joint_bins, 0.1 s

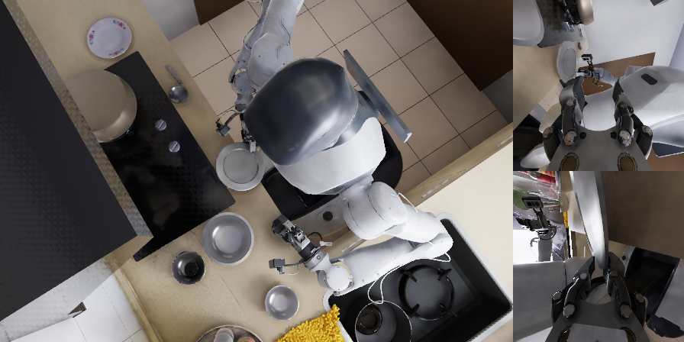R joints 25 46 -79 -127 -4 -25 28, 122 -149 203, 39 82 -41, 7 -47 -88, 14. L joints -57 57 81 -120 -31 -24 -71, 191 127 350, 17 -98 4, -18 1 98, 49. Camera 299 158 1574, -11 -16 -98, -84 54 0

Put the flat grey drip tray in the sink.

128 128 128 128 129 127 128 0 128 128 128 128 128 128 128 106
